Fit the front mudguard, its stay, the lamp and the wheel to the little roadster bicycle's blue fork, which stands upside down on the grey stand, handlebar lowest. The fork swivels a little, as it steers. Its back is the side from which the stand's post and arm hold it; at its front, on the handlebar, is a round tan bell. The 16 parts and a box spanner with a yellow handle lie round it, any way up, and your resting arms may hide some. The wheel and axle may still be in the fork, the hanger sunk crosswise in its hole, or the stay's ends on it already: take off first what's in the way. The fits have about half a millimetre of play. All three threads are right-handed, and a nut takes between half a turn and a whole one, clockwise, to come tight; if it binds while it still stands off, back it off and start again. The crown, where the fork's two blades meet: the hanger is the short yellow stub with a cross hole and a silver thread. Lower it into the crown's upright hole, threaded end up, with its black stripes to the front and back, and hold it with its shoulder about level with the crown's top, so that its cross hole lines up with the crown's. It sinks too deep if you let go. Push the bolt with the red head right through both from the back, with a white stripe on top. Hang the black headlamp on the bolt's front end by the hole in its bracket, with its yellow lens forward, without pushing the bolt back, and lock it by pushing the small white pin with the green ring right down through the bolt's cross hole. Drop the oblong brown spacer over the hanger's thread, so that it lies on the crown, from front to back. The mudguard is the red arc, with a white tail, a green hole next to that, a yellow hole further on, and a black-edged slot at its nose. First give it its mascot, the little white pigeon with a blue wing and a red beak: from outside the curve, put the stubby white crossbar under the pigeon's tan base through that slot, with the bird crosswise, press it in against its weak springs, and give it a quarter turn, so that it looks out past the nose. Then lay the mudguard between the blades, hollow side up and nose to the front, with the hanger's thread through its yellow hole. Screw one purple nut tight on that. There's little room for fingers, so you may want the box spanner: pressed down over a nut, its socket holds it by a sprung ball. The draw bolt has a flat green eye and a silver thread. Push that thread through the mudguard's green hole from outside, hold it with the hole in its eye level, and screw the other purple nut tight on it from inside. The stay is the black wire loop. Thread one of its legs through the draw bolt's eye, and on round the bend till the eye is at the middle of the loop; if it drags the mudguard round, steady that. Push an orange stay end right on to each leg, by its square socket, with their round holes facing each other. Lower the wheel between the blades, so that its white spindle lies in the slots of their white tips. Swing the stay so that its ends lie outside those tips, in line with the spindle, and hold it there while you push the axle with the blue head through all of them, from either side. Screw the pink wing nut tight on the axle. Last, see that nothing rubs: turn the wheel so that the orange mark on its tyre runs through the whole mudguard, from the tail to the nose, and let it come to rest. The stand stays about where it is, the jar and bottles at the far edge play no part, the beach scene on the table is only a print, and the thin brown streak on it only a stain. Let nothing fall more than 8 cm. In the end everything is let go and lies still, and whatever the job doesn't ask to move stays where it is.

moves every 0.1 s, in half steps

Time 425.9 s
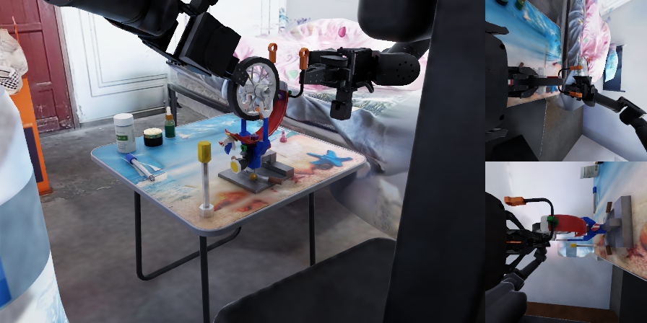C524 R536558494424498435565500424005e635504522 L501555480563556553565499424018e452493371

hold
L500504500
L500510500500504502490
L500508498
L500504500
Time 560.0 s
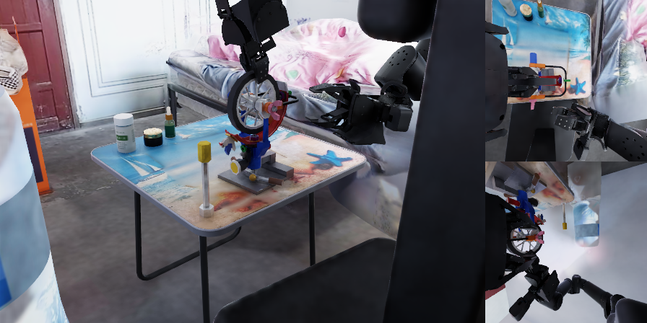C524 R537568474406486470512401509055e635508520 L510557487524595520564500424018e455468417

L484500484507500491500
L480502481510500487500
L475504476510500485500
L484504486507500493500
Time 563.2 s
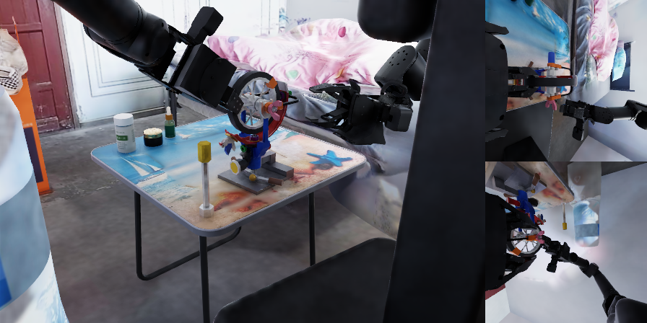C524 R537568474406486470512401509055e635508520 L497570477562559552564500423018e450488377

L498514498501500496500
L498510498
L498508498
L498504498
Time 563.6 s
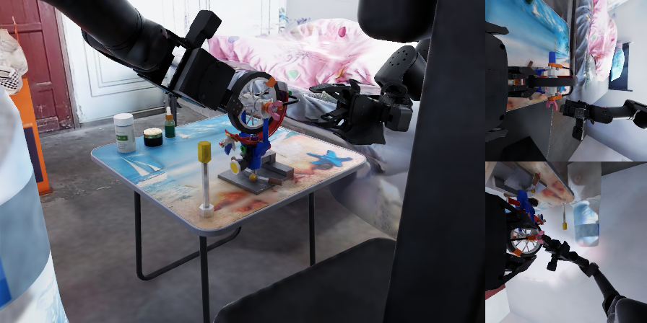C524 R537568474406486470512401509055e635508520 L497571477563558552564500423018e450489378

L498504498
L498504498
L498504498
L498504498
L498504498
L498504498
L498502498
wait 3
L500504498
L500508498502500498500
L500510498
L500512500
L502510500500502498500
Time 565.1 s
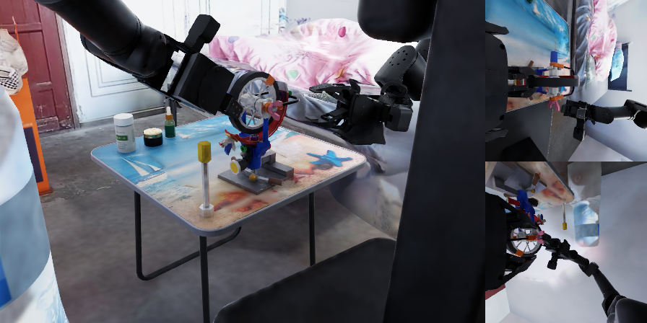C524 R537568474406486470512401509055e635508520 L497573476563557552564499423018e450490378

L502506500
L502506500
L504506501502500498500
L504506503
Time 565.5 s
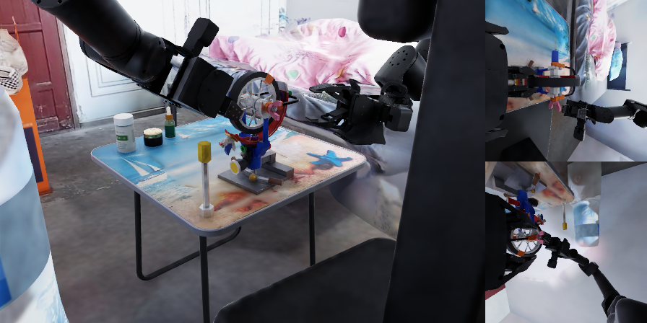C524 R537568474406486470512401509055e635508520 L497574476564556553564499423018e451491379

L504508503503500496500
L504504503
hold
hold
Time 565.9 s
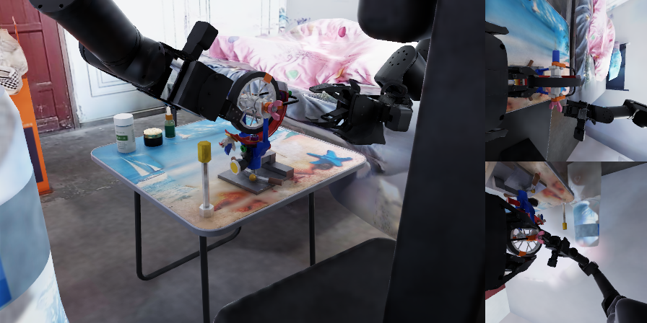C524 R537568474406486470512401509055e635508520 L497575477565555553564499423018e451492379

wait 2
L502488500497500506500
L500478498492500511500
L502460500485502518500
L503448504483502524500
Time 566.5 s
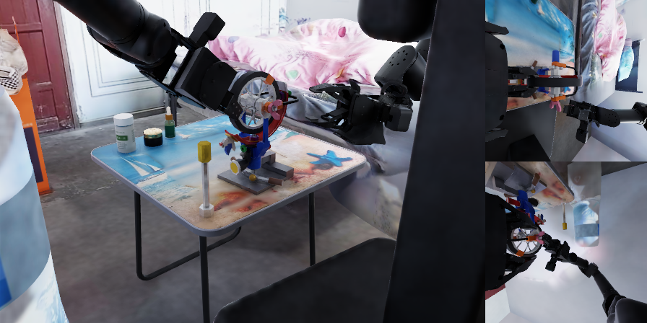C524 R537568474406486470512401509055e635508520 L497572476558566547565498424018e450487380

L513440512482502526500
L520438519482502526500
L529440526485504524500
L534444531485504524500
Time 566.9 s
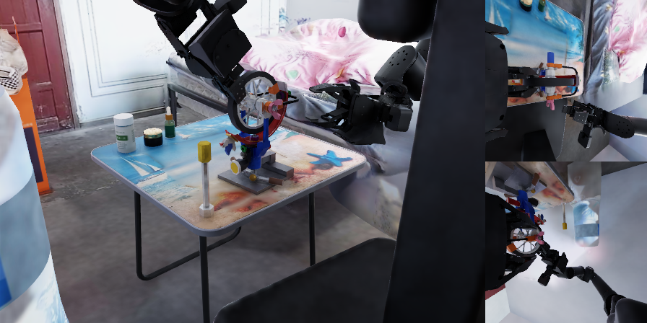C524 R537568474406486470512401509055e635508520 L499564478544582536565498424018e448477388

L532458529487504520500
L531466526492506517500
L525476522492504515500
L522480519495502509500
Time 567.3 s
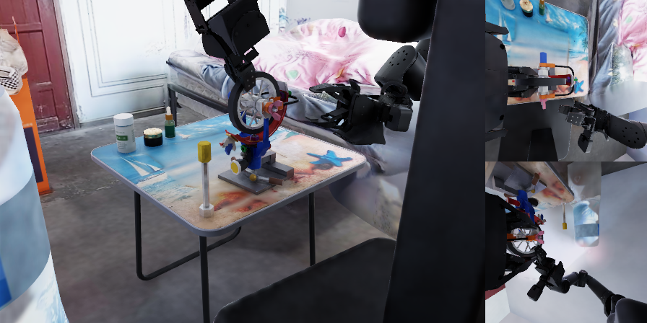C524 R537568474406486470512401509055e635508520 L503560481535590528564499423018e449472401

L521484521492500511500
L523488521490500513500
L527488526490502515500
L520492519492502511500
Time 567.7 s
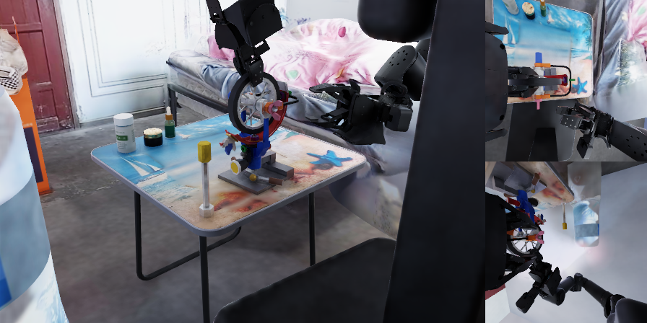C524 R537568474406486470512401509055e635508520 L508558485525595520564499423018e454469415

L522494519492502511500
L522498519492500511500
L523500521492502513500
L520500519490500511500e535482555
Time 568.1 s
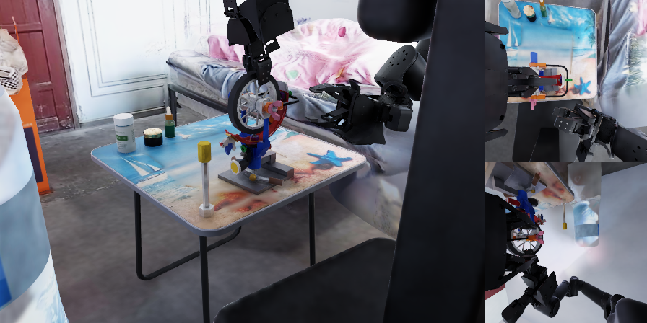C524 R537568474406486470512401509055e635508520 L511559488516598513564500423018e460468426

L518502517493500509500e534486549
L514504514493500509500
L515506512493500509500
L509504509495500505500
